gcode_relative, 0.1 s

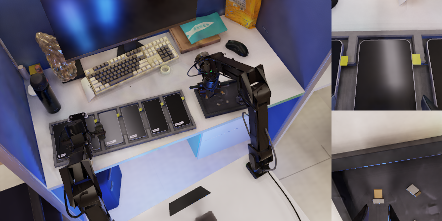R 378 -309 28, 2 0 -100, -39 -92 0, 20. L 460 238 49, 71 -15 -69, -22 -98 -1, 86. Camera -226 225 1209, 45 -24 -86, -48 -88 -1

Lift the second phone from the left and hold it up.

T1 G91 G1 X0.0 Y0.1 Z-2.2 A0.0 B0.0 C0.0 S20.8
T2 G91 G1 X0.1 Y-2.2 Z-1.3 A0.0 B0.0 C0.0 S86.4
